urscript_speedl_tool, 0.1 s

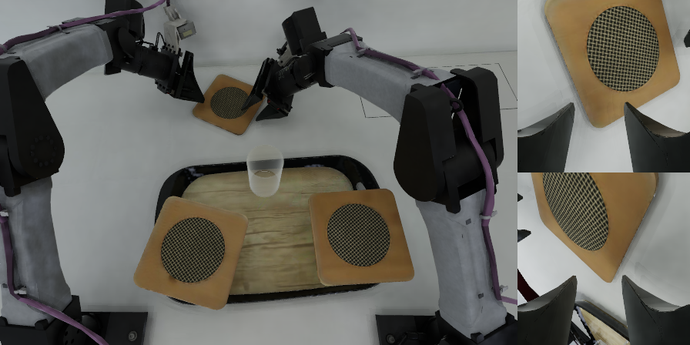R -17 536 398, -65 74 19, 72 67 -16, 44. L -158 532 444, 71 66 25, 61 -40 -68, 49. Camera 576, -1 92 40, 100 1 0

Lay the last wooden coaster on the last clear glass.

speedl(in_tool([-0.009, 0.025, 0.049, 0.00, 0.00, 0.00]), a=5) # right
rq_move(126) # right
speedl(in_tool([-0.034, -0.012, 0.033, -0.02, -0.01, -0.01]), a=5) # left
rq_move(109) # left
